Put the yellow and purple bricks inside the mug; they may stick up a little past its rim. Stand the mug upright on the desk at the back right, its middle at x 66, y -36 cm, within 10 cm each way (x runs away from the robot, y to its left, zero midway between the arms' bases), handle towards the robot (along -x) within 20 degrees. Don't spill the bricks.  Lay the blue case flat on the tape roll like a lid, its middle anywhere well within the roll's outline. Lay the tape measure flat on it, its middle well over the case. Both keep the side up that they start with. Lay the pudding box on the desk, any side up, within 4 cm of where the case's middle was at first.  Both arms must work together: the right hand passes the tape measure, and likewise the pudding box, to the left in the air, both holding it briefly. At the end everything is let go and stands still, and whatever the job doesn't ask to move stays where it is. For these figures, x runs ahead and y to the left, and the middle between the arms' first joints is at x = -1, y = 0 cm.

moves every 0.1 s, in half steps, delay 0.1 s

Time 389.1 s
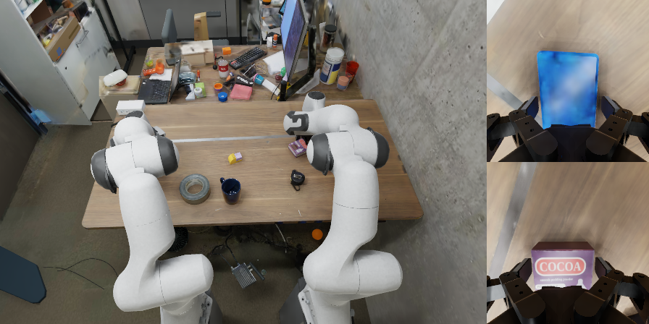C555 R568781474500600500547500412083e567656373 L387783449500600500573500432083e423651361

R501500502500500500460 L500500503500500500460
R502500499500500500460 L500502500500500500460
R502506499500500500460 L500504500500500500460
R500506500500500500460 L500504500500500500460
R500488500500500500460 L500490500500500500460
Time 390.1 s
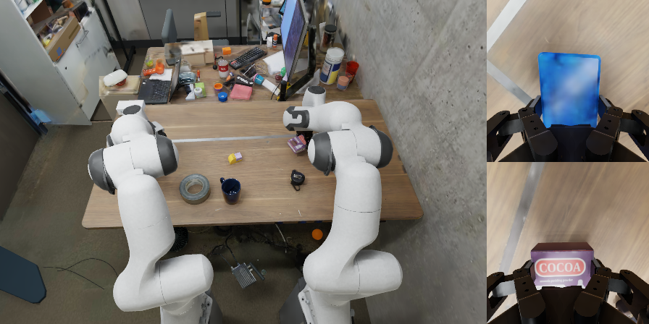C555 R566772473500600501547501411065e566651370 L387775450501600500573500432070e424647359

R448470470499508498490 L539468469500516500490
R449468471500510500490 L542476466501518502490
R451464470500510500490 L544482465501520502490
R451468467500510500490 L545484467501520502490
R447470468500510500490 L545484467500518500490
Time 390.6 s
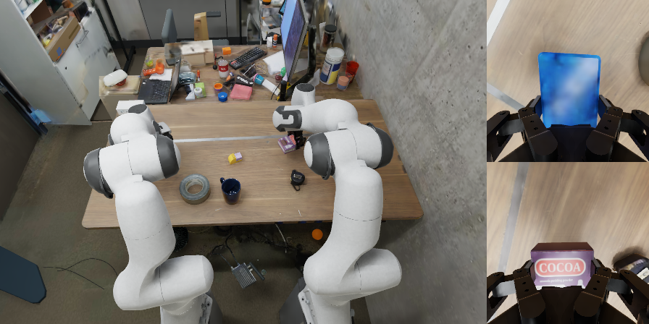C555 R552763466500600500538500408065e561642362 L398767442500600500561500421070e429637350

R447472468500510500490 L545486464500518500490
R445472469502510499490 L545490464501520502490
R447474468500510500490 L544490465501520502490
R447476468500510500490 L547490466501520502490
R448476470500510500490 L545490464500520500490
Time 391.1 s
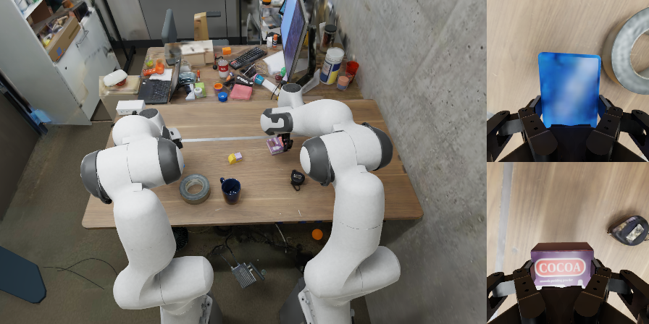C555 R537756458500600501530501405065e556636355 L410764433500600500546500411070e432630343

R445476469500510500490 L545490464500520500490
R444476468500510500490 L545492464500520500490
R446478467500510500490 L545494467501520502490
R447480468500510497490 L547496466501520502490
R444480468500510497490 L547496466501520502490
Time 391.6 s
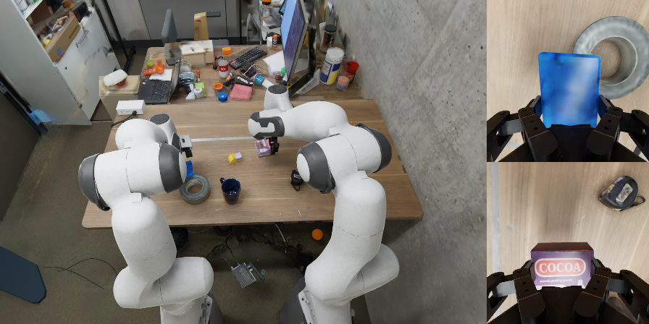C555 R524752451500600501522501402065e553632350 L421763426500600499531499405070e435626337

R442480469500510500490 L544496465502520499490
R447482468500510500490 L544500465502520499490
R447484468500510500490 L545504464500518500490
R448488470500510500490 L542510469501516502490
R455490475500508500490 L533510477501514502490
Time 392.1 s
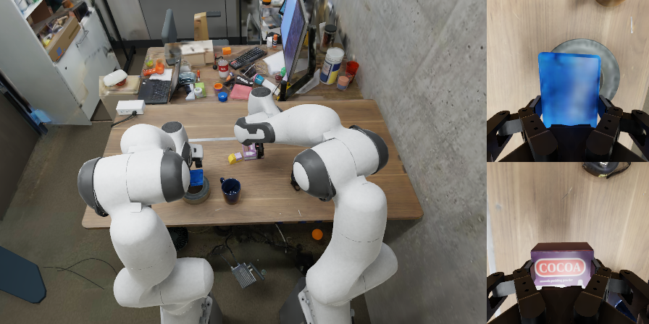C555 R509748443500600501513500401065e549630345 L433763417500600499513499401070e438623331

R469492481500506500490 L522510483502510499490
R484492490 L511504491500506500490
R487494490500502500490 L506508498
R487494490500504500490 L500514500
R481494489 L500520500
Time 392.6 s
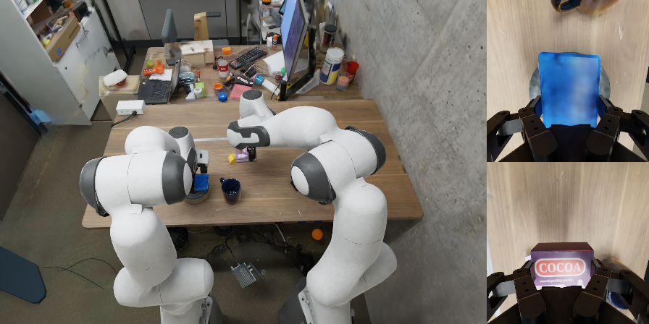C555 R501746438500600500508500400065e547629343 L438765413500600500505500400070e440622330

R483494491502502499490 L500518500
R489494493500504497490 L500512500
R489496493 L500510500
R487494493 L500512500
R488494494500502500490 L501512502
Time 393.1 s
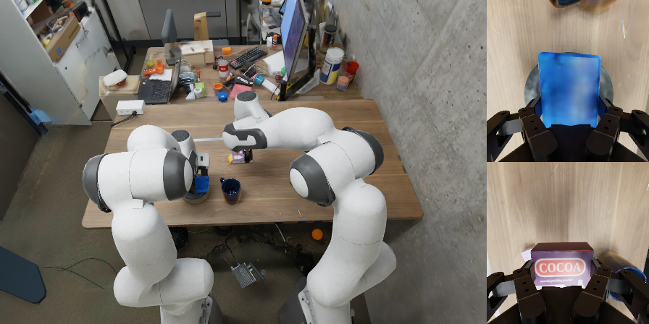C555 R497746436501600501505500400065e546629342 L439770412500600500505500400070e439624333

R496496498 L500506503
hold
R500496500
hold
hold
hold
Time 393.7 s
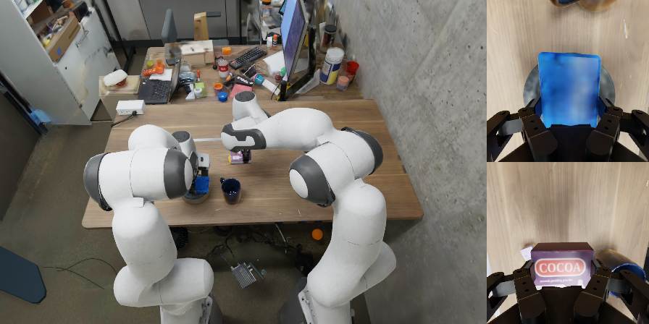C555 R495746435501600500505500400065e546629342 L439771413500600500505500400070e439624334

hold
hold
hold
L500502500500502500515
L500500500500502500515
L499498498500500500515
